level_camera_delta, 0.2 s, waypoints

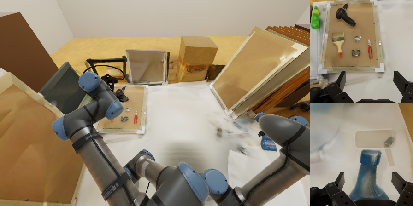R 927 944 478, 2 98 17, 99 0 -15, 87. L -247 531 511, 0 87 49, 100 2 -4, 87. Camera 972, -1 73 68, 100 1 0

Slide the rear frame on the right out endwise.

R500495500
